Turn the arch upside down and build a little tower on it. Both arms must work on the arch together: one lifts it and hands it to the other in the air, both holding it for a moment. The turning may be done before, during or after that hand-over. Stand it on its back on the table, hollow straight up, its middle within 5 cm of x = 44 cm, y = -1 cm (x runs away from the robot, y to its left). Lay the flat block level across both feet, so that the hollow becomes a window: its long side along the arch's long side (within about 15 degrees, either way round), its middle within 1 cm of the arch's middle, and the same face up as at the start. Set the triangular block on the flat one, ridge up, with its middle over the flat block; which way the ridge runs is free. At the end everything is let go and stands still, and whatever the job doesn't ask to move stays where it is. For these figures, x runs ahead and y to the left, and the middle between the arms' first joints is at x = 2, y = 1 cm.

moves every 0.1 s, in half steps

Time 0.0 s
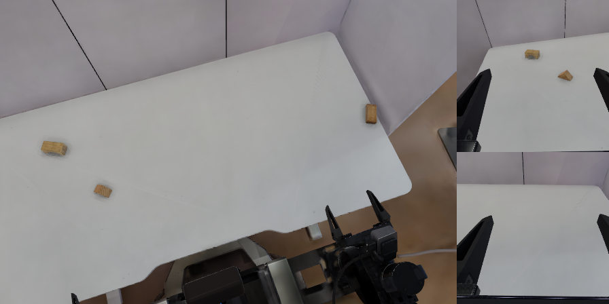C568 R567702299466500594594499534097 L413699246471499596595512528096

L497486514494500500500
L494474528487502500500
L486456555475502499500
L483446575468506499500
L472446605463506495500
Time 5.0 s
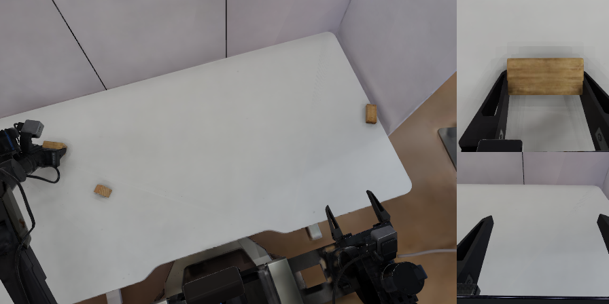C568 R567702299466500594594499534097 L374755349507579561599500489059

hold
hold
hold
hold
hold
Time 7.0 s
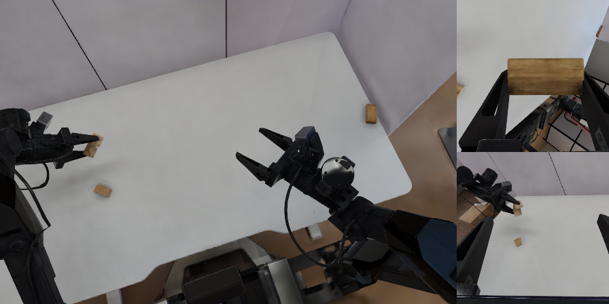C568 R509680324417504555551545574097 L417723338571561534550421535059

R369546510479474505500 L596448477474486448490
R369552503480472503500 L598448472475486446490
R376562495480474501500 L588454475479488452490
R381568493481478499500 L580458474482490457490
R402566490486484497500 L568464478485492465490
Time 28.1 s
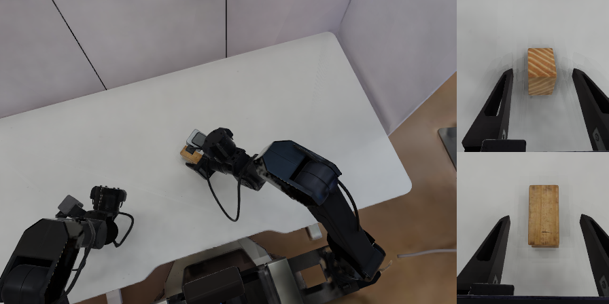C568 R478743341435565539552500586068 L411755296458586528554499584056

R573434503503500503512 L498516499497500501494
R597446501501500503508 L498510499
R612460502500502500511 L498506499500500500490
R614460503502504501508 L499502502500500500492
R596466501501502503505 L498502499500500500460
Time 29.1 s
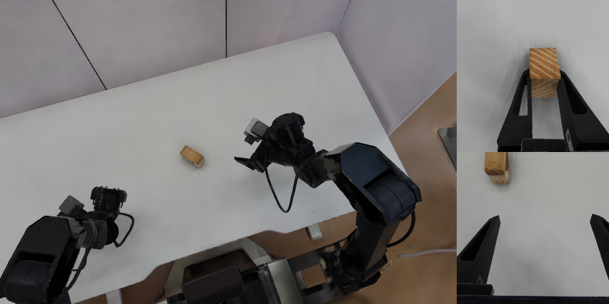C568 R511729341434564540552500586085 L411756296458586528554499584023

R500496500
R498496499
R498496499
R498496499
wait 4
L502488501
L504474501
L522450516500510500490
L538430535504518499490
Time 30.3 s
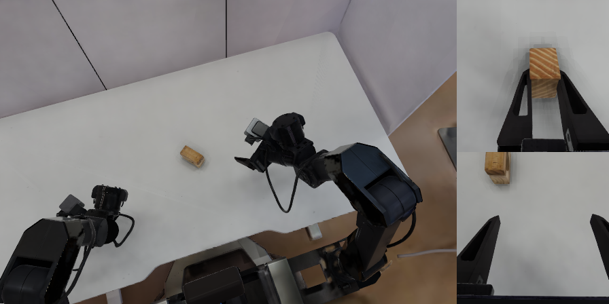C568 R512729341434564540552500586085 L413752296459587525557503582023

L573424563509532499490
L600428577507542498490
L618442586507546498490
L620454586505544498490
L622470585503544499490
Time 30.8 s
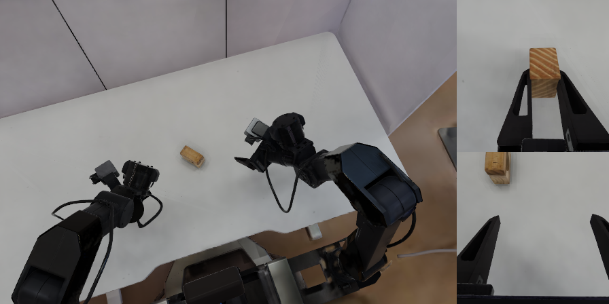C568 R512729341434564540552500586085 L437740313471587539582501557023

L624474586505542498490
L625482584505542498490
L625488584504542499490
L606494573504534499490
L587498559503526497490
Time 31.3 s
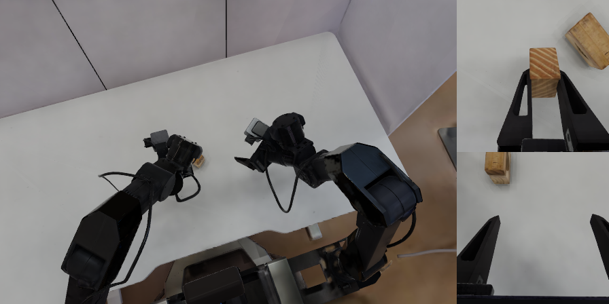C568 R512729341434564540552500586085 L464739331486587547596501527023

L558496540503516497490
L538494529504510499490
L520494516503506499490
L511488510
L502488505
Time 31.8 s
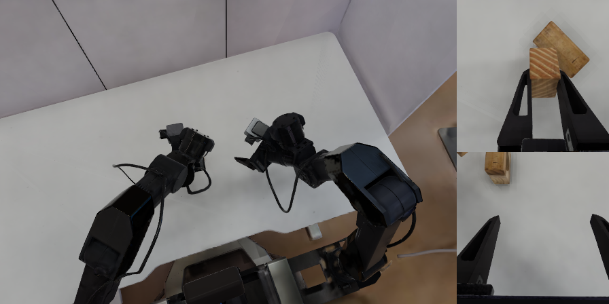C568 R512729341434564540552500586085 L471740335490587548598500520023

L501486503
L501486503
L501488503
L501490503
L501494503
L499496502
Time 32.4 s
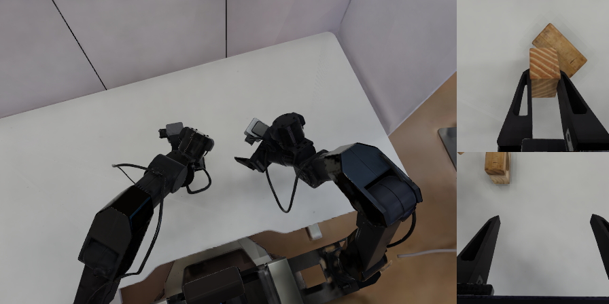C568 R512729341434564540552500586085 L471739336490587548598500520023

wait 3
L510504514
L518508526502500501490
L521520529
L520536522
L512534513
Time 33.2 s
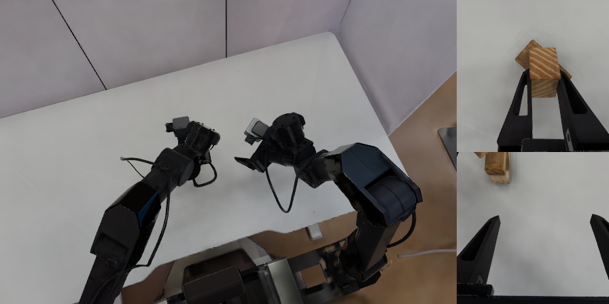C568 R512729341434564540552500586085 L475742341491587549598499520023

L506528506
L502518501
L502512501
L500508500
L501506498
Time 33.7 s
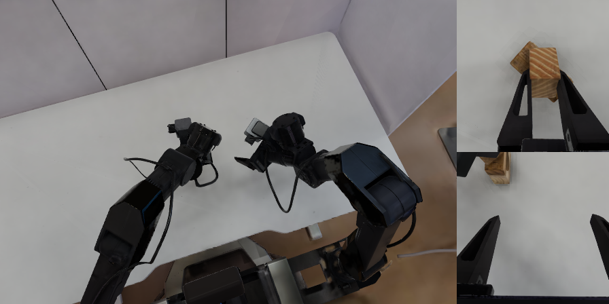C568 R512729341434564540552500586085 L475745342491587549598499520023

L501504498
L501504498
L501504498
L501504498
hold
L501500498500500500528
L500498500500500500528
L500494500500500500523
L500492500502500501505
L500476500502500501518
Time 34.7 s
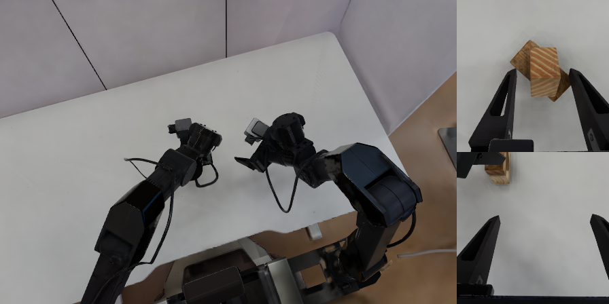C568 R512729341434564540552500586085 L475745341491587549598500520054

L500460500500500500518
L486434493500500500527
L471418485503500499518
L453422477503500499510
L440440472
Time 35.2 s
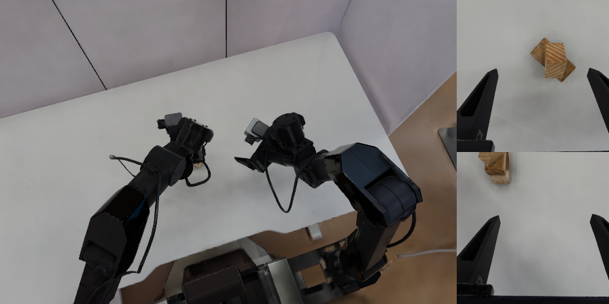C568 R512729341434564540552500586085 L469730338490586550598500519084

L451464476
L468476482
L486488493
L494496498
L496500501
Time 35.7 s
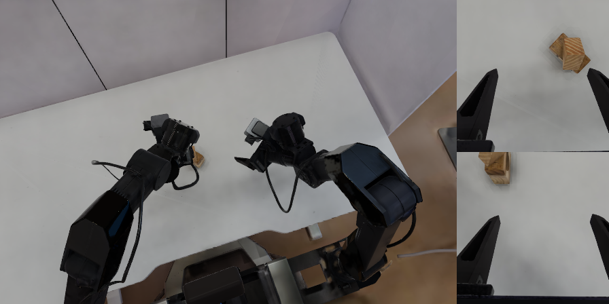C568 R512729341434564540552500586085 L464726335490586550598500520084

hold
hold
hold
hold
hold
hold
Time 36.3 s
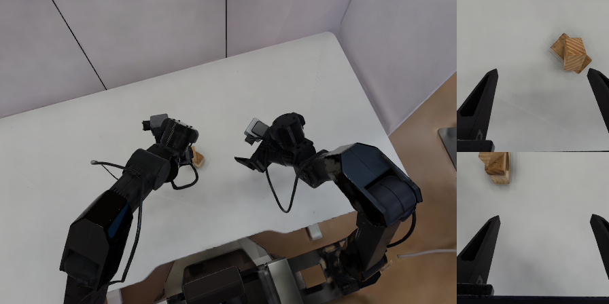C568 R512729341434564540552500586085 L464726335490586549598500520084

hold
hold
hold
hold
hold
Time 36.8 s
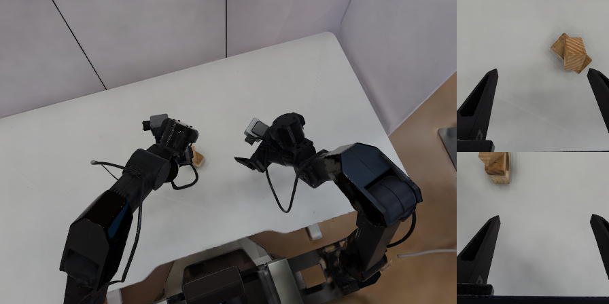C568 R512729341434564540552500586085 L464726335490586549598500520084

hold
hold
hold
hold
hold
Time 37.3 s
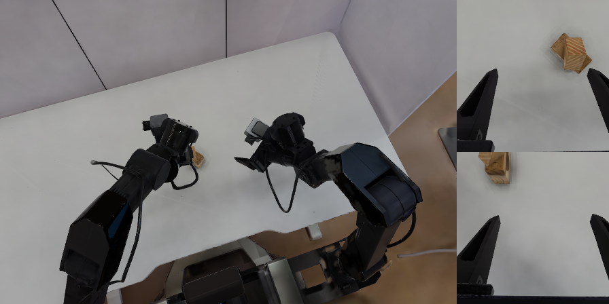C568 R512729341434564540552500586085 L464726335490586549598500520084

done
